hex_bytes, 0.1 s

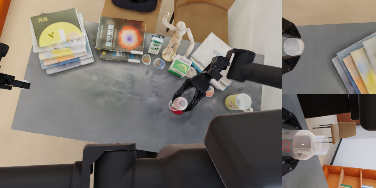R 199 755 43, -62 27 -73, -76 1 65, 52. L -473 770 133, 1 100 6, 98 0 -22, 39. Camera 883, 5 99 12, 100 -5 0

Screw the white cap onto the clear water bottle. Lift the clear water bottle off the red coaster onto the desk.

8228608397AC80681792C81088776880F7F583EBDE
